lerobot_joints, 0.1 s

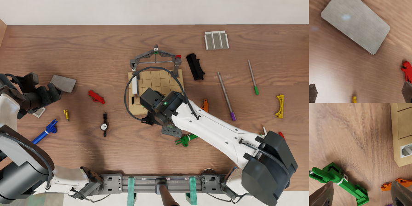R joints 51 100 74 -68 12 -28, 222 -53 95, 11 -20 -97, 97 -21 15, 59. L joints 38 100 67 -39 24 12, 331 444 92, 48 -11 -87, 34 -89 30, 89. Camera 62 32 784, 33 -1 -94, 0 -100 0
{"right_j1.pos": 51.4, "right_j2.pos": 100.3, "right_j3.pos": 73.6, "right_j4.pos": -68.1, "right_j5.pos": 12.3, "right_j6.pos": -27.7, "right_grip.pos": 64, "left_j1.pos": 37.6, "left_j2.pos": 99.7, "left_j3.pos": 67.0, "left_j4.pos": -38.7, "left_j5.pos": 23.8, "left_j6.pos": 11.6, "left_grip.pos": 96}

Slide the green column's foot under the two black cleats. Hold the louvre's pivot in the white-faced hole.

{"right_j1.pos": 51.7, "right_j2.pos": 97.5, "right_j3.pos": 65.4, "right_j4.pos": -66.4, "right_j5.pos": 14.2, "right_j6.pos": -42.1, "right_grip.pos": 64, "left_j1.pos": 39.2, "left_j2.pos": 104.4, "left_j3.pos": 72.7, "left_j4.pos": -41.4, "left_j5.pos": 13.8, "left_j6.pos": 1.2, "left_grip.pos": 95}
